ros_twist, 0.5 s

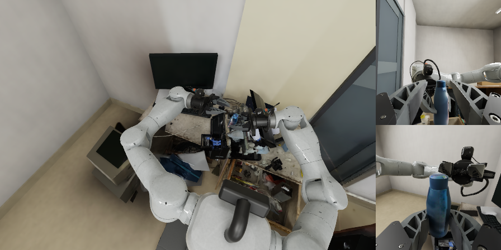R 425 99 363, -35 92 -19, 94 35 0, 28. L 436 148 434, -9 -97 24, -100 10 1, 39. Camera -104 84 1028, 53 24 -81, 42 -91 0

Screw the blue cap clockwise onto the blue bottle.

right_twist: {linear: {x: -0.032, y: -0.037, z: -0.001}, angular: {x: 0.00, y: -0.01, z: -0.14}}
right_gripper: {position: 0.000}
left_twist: {linear: {x: -0.006, y: 0.028, z: 0.024}, angular: {x: 0.00, y: 0.00, z: 0.00}}
left_gripper: {position: 0.040}
